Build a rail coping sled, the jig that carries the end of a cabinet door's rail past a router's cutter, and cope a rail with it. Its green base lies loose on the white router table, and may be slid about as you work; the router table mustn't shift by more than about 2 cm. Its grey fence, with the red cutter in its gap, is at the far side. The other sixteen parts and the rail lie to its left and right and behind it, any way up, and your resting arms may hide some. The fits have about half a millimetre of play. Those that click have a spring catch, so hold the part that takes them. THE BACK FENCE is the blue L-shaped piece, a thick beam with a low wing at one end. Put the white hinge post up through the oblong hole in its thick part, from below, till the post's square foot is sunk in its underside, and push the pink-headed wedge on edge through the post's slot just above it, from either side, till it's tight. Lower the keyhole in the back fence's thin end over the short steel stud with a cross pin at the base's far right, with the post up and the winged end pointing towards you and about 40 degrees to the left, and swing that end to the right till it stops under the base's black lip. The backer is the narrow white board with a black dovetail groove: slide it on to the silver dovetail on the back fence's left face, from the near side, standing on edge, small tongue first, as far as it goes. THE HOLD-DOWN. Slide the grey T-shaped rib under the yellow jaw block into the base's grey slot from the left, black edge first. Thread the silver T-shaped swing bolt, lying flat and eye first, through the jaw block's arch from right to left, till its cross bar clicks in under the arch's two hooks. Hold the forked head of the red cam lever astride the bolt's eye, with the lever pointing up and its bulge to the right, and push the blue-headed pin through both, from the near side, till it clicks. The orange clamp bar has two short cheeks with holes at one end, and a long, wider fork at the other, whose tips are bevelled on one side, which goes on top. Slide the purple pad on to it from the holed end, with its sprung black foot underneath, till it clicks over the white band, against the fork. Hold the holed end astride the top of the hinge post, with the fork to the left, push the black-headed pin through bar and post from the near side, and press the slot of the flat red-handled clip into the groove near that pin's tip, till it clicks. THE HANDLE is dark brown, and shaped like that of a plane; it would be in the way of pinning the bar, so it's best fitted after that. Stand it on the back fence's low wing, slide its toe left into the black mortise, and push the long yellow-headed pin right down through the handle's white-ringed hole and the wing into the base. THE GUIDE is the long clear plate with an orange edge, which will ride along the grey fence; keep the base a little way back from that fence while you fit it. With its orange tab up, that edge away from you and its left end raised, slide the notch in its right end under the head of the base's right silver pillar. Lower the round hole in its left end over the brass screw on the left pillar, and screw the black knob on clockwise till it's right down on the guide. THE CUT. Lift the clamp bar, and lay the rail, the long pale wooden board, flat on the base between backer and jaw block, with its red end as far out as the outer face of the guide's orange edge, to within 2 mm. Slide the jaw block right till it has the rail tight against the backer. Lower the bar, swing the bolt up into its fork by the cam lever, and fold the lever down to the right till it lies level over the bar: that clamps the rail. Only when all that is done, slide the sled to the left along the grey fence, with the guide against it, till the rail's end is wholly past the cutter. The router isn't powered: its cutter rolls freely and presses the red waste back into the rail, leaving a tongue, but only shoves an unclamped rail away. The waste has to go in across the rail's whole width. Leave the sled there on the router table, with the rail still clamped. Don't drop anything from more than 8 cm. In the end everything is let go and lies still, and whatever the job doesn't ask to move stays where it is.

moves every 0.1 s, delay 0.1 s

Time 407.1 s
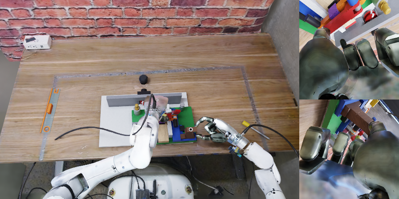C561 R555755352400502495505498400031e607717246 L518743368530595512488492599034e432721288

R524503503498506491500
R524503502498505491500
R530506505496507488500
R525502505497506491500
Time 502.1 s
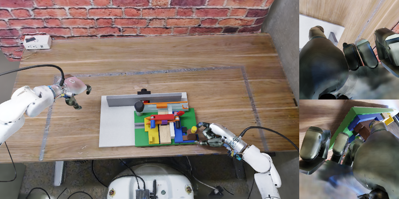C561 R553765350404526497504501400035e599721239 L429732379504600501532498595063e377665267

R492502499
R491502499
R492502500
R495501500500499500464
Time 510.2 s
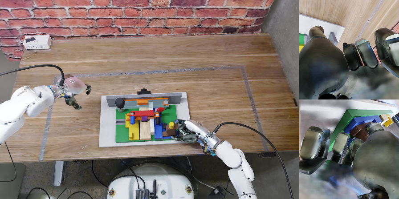C561 R527766354404527496504500400019e588726240 L429732379504600501532498595063e377665267

R496500501
R498499501
R498499501
R498500501
R498500501
R498499501
R498499501
R495500501
R492499501
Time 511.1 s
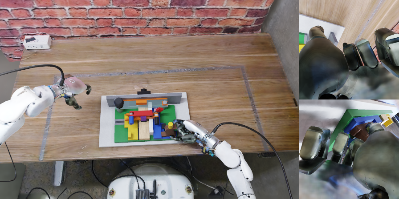C561 R526766354404526496504500400019e587727239 L429732379504600501532498595063e377665267

R490499501
R491499501
R491499501
R491500501
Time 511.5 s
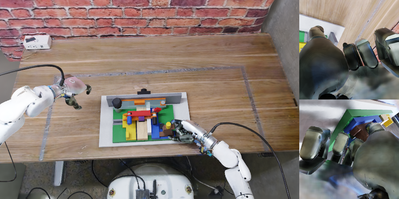C561 R523766354404527496504500400019e586727239 L429732379504600501532498595063e377665267

R490500501
R490499501
R490499501
R490499501
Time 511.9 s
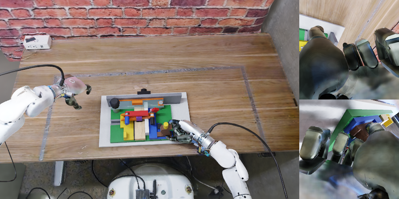C561 R520766354404526496504500400019e585727239 L429732379504600501532498595063e377665267

R493499501
R496499501
R498500501
R498500501
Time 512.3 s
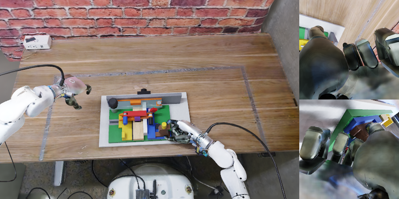C561 R519766354404526496504500400019e584728239 L429732379504600501532498595063e377665267

R498499501
R498499501
R498500501
R498500501
R495499501
R492499501
R490499501
R490499501
R490499501
R490499501
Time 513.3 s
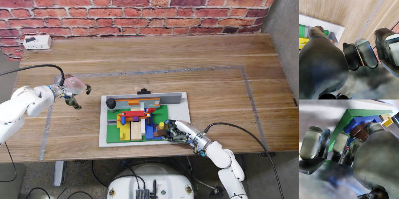C561 R516766354404526496504500400019e583728239 L429732379504600501532498595063e377665267

R490499501
R490499501
R490499500
R490499500
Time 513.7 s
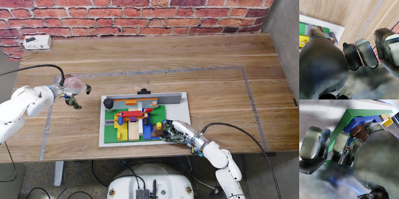C561 R513766354404526496504500400019e582728238 L429732379504600501532498595063e377665267

R490499501
R490499501
R492499500
R495499500
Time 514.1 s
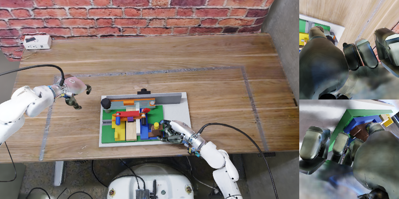C561 R511766354404526496504500400019e580728238 L429732379504600501532498595063e377665267

R497499501
R498499501
R498499501
R498499501
R498500501
R498500501
R498499501500499500520
R498499501500499500520
R498499501500499500512
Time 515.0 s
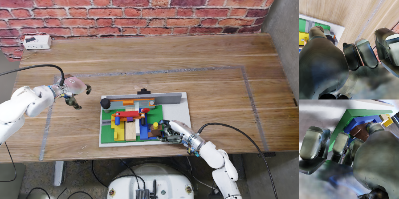C561 R510766354404526496504500400025e580729238 L429732379504600501532498595063e377665267

hold
hold
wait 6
R506496500
R512491500
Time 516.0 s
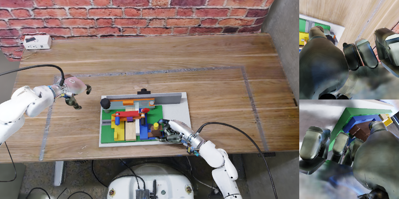C561 R510766354404526495505500400033e580729239 L429732379504600501532498595063e377665267

R516488501
R517489500
R516489500
R517489500
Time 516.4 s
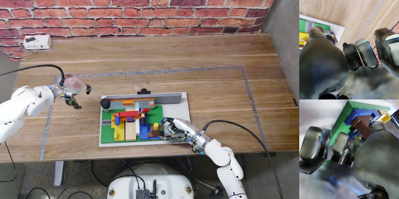C561 R515761354404526495506500400033e583728238 L429732379504600501532498595063e377665267

R524487503
R531485507
R533485509
R534484510
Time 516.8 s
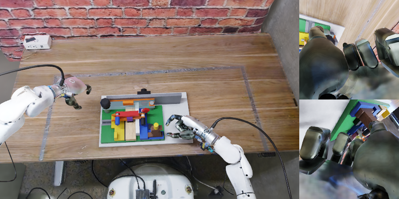C561 R524756356404526494506500400033e587726239 L429732379504600501532498595063e377665267

R534484509
R534485509
R534485509
R534484509e520491507
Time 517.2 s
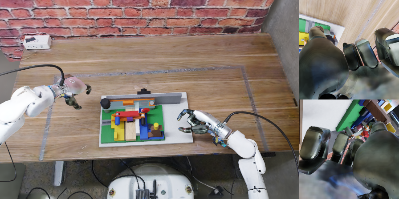C561 R536750359404526494506500400033e593724242 L429732379504600501532498595063e377665267

R533484509e519491507
R533485508
R534485509
R534484509
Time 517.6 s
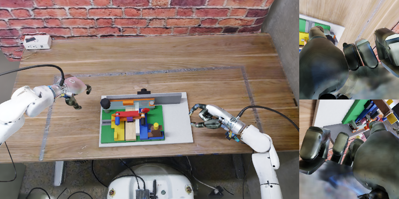C561 R549744362404526494506500400033e600721245 L429732379504600501532498595063e377665267

R534484509
R533484509
R531485509
R520491506
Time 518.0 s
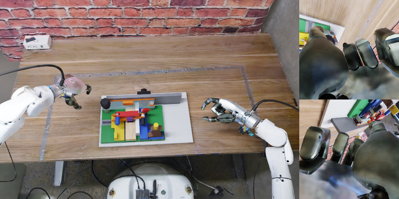C561 R561738366404526494506500400033e605719249 L429732379504600501532498595063e377665267

R516493505
R516493503
R517491504
R513493504
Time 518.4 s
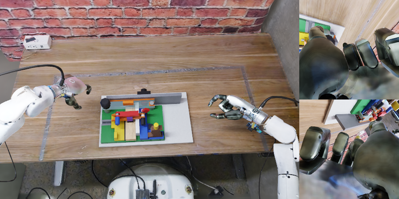C561 R568734367404526495506500400033e607717252 L429732379504600501532498595063e377665267

R510495503
R509496503
R508496502
R508496502
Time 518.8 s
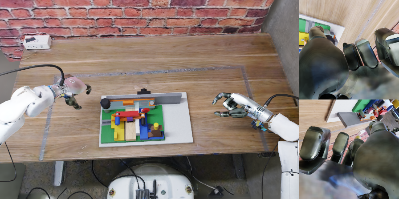C561 R572733369404526495505500400033e608716254 L429732379504600501532498595063e377665267

R508496502
R507496502
R504497501
R502499501
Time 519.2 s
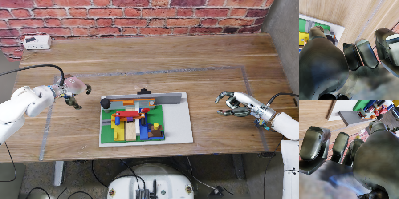C561 R574731369404526495505500400033e609715255 L429732379504600501532498595063e377665267

hold
hold
hold
hold
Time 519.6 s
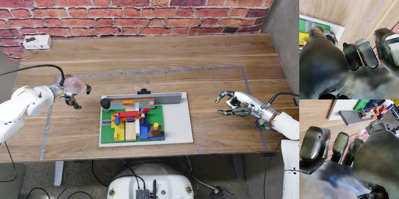C561 R574731369404526495505500400033e609715255 L429732379504600501532498595063e377665267

hold
hold
hold
hold
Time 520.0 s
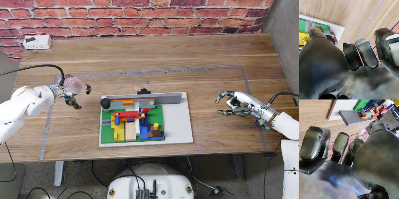C561 R574731369404526495505500400033e609715255 L429732379504600501532498595063e377665267

hold
hold
hold
hold
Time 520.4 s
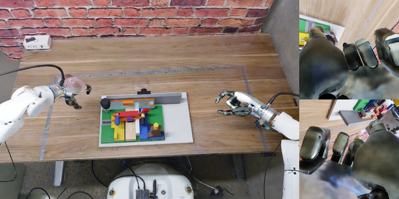C561 R574731369404526495505500400033e609715255 L429732379504600501532498595063e377665267

hold
hold
hold
hold
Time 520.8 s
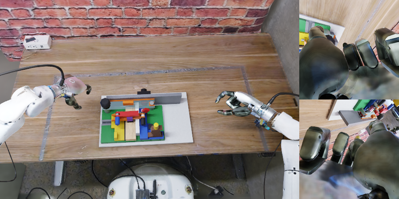C561 R574731369404526495505500400033e609715255 L429732379504600501532498595063e377665267

done
